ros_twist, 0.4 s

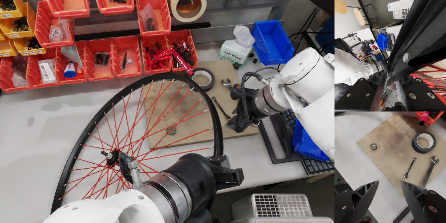R 579 -215 157, 20 28 -94, 82 -58 0, 50. L 401 -104 356, 51 -63 -59, 18 75 -64, 12. Camera 270 6 771, 49 -2 -87, -4 -100 0

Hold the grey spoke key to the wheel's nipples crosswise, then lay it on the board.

right_twist: {linear: {x: -0.001, y: 0.000, z: 0.000}, angular: {x: 0.00, y: 0.00, z: 0.00}}
right_gripper: {position: 0.050}
left_twist: {linear: {x: 0.002, y: 0.018, z: -0.144}, angular: {x: 0.31, y: -0.08, z: 0.03}}
left_gripper: {position: 0.000}
